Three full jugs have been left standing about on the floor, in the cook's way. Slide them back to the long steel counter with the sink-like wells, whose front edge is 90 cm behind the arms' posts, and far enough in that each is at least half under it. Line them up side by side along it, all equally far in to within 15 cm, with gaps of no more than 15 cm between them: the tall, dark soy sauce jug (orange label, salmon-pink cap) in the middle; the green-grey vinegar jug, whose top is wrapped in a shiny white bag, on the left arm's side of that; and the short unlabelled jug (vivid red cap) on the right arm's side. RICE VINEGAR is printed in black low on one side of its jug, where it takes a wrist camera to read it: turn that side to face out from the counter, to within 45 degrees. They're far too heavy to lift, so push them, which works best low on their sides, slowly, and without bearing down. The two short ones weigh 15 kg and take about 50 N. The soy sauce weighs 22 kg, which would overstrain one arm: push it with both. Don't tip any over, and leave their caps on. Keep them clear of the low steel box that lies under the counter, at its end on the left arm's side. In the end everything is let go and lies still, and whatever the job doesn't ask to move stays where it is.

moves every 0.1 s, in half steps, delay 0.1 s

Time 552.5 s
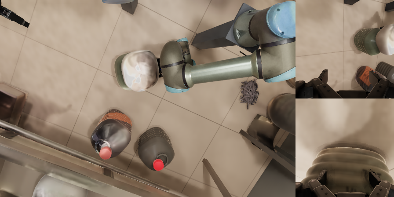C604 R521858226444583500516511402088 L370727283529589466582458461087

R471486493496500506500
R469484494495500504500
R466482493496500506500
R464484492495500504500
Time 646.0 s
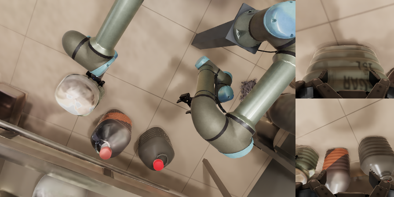C604 R562771168446572457562500422087 L412851199464583458576500435087

L483484488495496504500
L488490492
L487488491
L483484488
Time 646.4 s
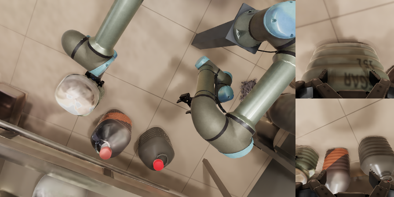C604 R562771168446572457562500422087 L411850198464582456577500436087

L483482486
L480480485
L479478483
L478478481
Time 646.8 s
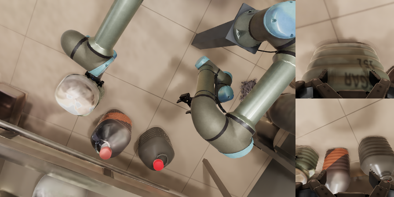C604 R562771168446572457562500422087 L411850199464583457577500436087

L477478478
L471474469
L473476475
L464470464495500504500
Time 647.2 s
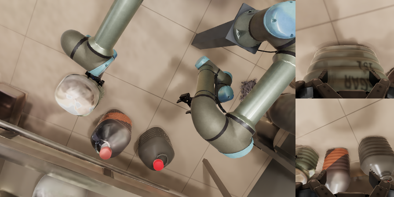C604 R562771168446572457562500422087 L411850199464583457577500436087

L469476470
L467472466495498504500
L465476467495496504500
L466472469495496504500
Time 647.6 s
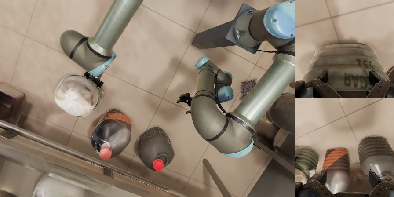C604 R562771168446572457562500422087 L410849198464583457577500436087

L465476467495496504500
L469474470
L466476469496496502500
L500500500500500500500
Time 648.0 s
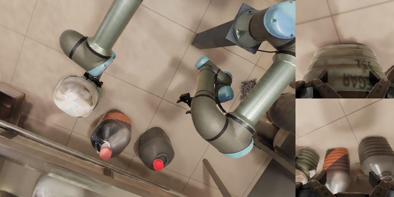C604 R562771168446572457562500422087 L409849197465583456578500437087

L500500500
L507502506
L503502501
L502502504
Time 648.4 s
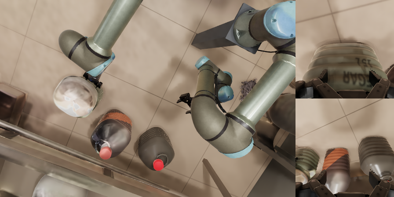C604 R562771168446572457562500422087 L408848196465583456578500437087

hold
hold
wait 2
L502512504496500502500
L505524506495500504500
